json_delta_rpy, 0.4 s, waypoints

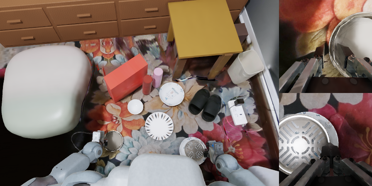R 247 -356 86, 33 6 -94, 18 -98 0, 2. L 265 308 29, 34 0 -94, 0 -100 0, 27. Camera 70 58 1453, 36 2 -93, 8 -100 1

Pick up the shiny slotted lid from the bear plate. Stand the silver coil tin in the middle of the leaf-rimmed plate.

{"right": {"position": {"x": 0.2, "y": -0.2, "z": 0.0}, "grip": 0.00}, "left": {"position": {"x": -0.6, "y": 1.9, "z": -3.2}, "rotation": {"roll": 0.1, "pitch": 0.0, "yaw": 0.0}, "grip": 0.00}}
